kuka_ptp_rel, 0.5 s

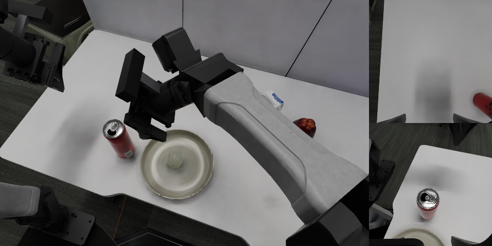R joints 50 116 108 -47 -36 -41, 253 123 192, -16 73 -66, 97 22 1, 74. L joints 22 83 80 -65 9 20, 274 397 203, 41 -1 -91, -1 -100 0, 74. Camera 24 -37 669, 46 14 -88, 29 -96 0

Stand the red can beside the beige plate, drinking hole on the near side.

R: PTP_REL {A1 -0.02, A2 0.12, A3 0.39, A4 -0.30, A5 -0.01, A6 -0.02}
R: GRIP(73.4)
